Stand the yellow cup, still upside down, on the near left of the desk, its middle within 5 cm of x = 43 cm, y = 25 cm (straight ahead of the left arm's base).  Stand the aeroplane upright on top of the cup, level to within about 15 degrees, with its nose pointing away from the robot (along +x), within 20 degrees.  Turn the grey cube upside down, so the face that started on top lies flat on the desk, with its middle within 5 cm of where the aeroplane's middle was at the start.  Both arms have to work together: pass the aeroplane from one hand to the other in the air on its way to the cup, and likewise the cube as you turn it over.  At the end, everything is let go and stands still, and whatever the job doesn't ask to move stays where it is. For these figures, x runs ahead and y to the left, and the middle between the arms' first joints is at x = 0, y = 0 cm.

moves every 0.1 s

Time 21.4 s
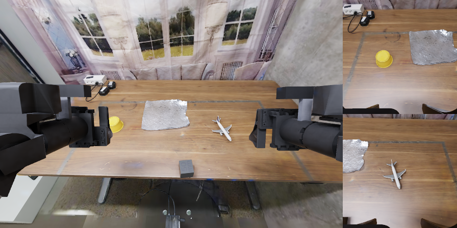C546 R570590307503566575600497498074 L445588309499563578600502500074

R500509507501498500470 L495509511499499500500
R501518515501496500470 L490518522497498499500
R501520515501496500484 L491520522497498499500
R501530517499495500505 L488526526495498499500
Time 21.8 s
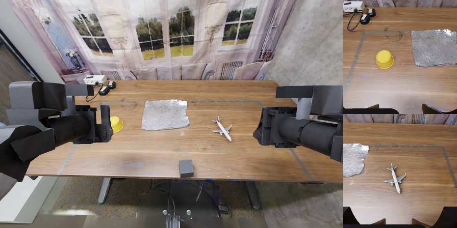C546 R570591310502563578600498500044 L443591314498565576600501502074

R500536519498493500500 L488526528496498500500
R499541523498492501500 L485528534496498500500
R499534518498493501500 L488522527497498500500
R499533519499493501500 L488521528497498500500
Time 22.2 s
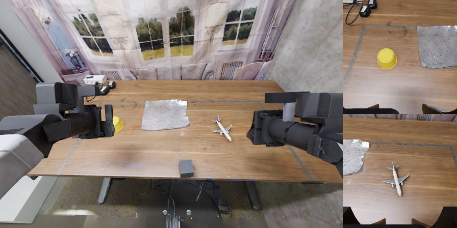C546 R571599316497563577600498505043 L439600322496569572600500505074

R498532520501492500500 L487520529498498500500
R499537524501492500500 L484524536498498499500
R499535518499493500500 L486523528497498499500
R499535518499493500500 L487526526496498499500
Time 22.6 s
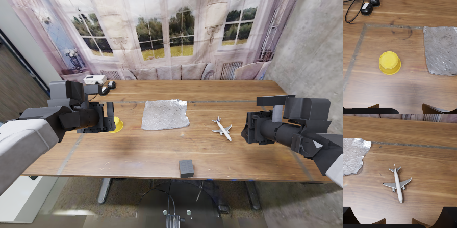C546 R571607322493562578599499510043 L435606331495571570600500508074

R500534519500492501500 L487525528496498500500
R500538522501491501500 L485527534496498500500
R500536516499493501500 L486525527497498500500
R498536515499492500500 L486528524496497499500
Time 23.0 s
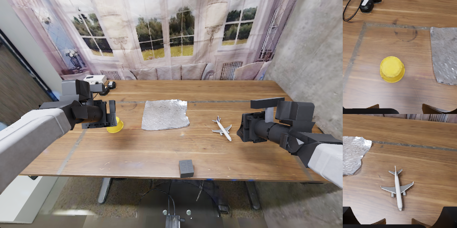C546 R571614329488561579599499516043 L432613340494573568600500510074

R497533515500492500500 L486527524495497499500
R499533517500492500500 L485527528496497499500
R500534513499494501500 L486527523495497499500
R500530510499494501500 L489527515495498499500
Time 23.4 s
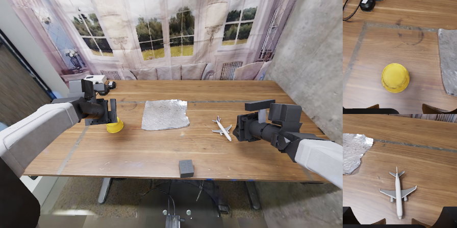C546 R571620334484560579598499521043 L428618348492574567599500512074

R499525508500495501500 L491523512495498499500
R499522506499495500500 L492520509495498499500
R499521504499496500500 L493519507495498499500
R499521502498496500500 L493520504494498499500
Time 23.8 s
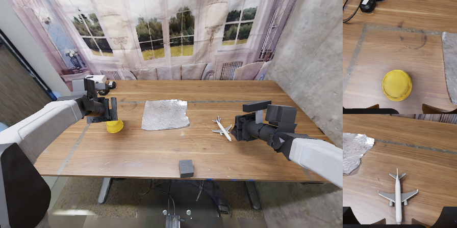C546 R571624337481558579597499524043 L426620353492574567599500513074

R500520502498497500500 L494522501494498499500
R500520502498497501500 L494523500493498499500
R500521502497497501500 L494523499493498499500
R500519501497497501500 L494521499493498499500
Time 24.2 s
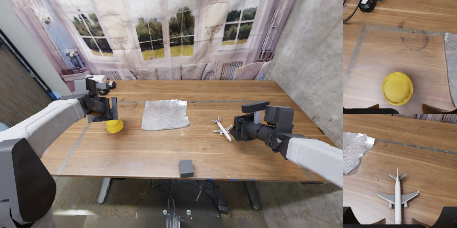C546 R571626339479558579597499526043 L426622356492575566599500513074

R500516500497498500500 L495519497494498499500
R500512499 L496518494494498499500
R500510500 L497517493494498499500
R500511499 L497517493494498499500
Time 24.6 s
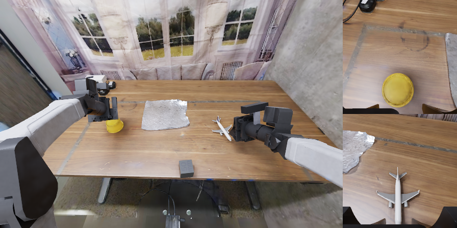C546 R571627339479558579596499526043 L425623356492575566599500513074

R500511499 L497517493494498499500
R499510499 L497516494495498499500
R500508498 L497511495496498499500
R500504498 L498505497
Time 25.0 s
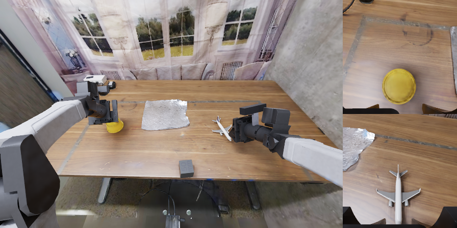C546 R571629339478559578596500527043 L425627354491578562599499515074

hold
hold
hold
hold
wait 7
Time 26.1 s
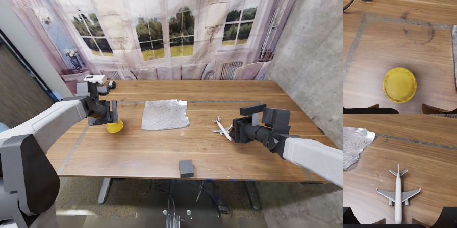C546 R571630339478559577596500528043 L425627354491579561599499515074

hold
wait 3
R498508507 L498508507
R496515512 L497516512
R496516512 L496517512
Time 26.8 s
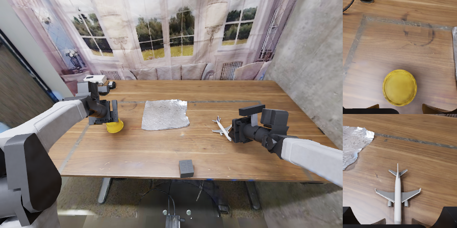C546 R571632339478560577596500528043 L424628356491578562599499515074

R496517512 L496519513
R497511513 L496516513
R496508514 L495511516
R495507513 L495509514
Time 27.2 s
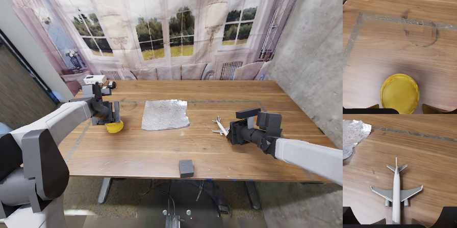C546 R571638341478561576596501528043 L424633360491579561599499515074

R495504512502500500500 L496507509
R495503511 L496506508
R496503510 L496506508
R496504510 L496506510
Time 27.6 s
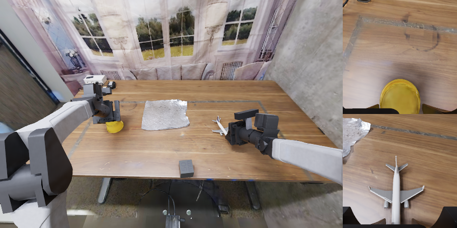C546 R571641342478560577596500528043 L423634363491578562599499515074

R495504510 L497508508
R495504509 L497509505
R495502508 L498509501
R495499508 L498508499
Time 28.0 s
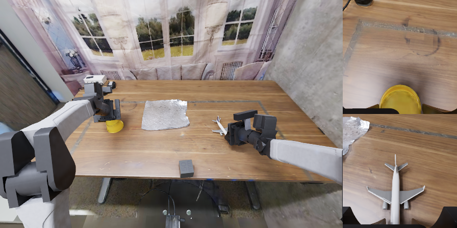C546 R571642343478560577596500528043 L423634365491577563599499515074

R495498507 L498507497
R495498506 L499507497
R495498506 L499507496
R495499506 L499507496
